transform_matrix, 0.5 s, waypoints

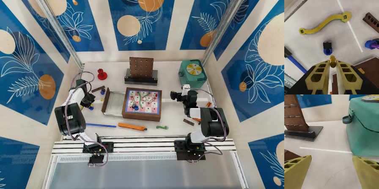R 380 -273 90, 88 20 -42, 16 -98 -13, 93. L 299 389 72, 13 9 -99, 83 -55 6, 13. Camera -146 7 973, 50 0 -87, -2 -100 -1
right matrix: 0.439 0.156 0.885 0.380 -0.054 -0.979 0.199 -0.273 0.897 -0.135 -0.421 0.090; gripper: 0.093
left matrix: 0.539 0.832 0.130 0.299 0.830 -0.551 0.087 0.389 0.144 0.061 -0.988 0.072; gripper: 0.013

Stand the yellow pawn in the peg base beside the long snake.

right matrix: 0.438 0.157 0.885 0.381 -0.054 -0.978 0.200 -0.273 0.897 -0.135 -0.420 0.091
left matrix: 0.529 0.841 0.114 0.295 0.834 -0.540 0.111 0.399 0.155 0.036 -0.987 0.070; gripper: 0.000
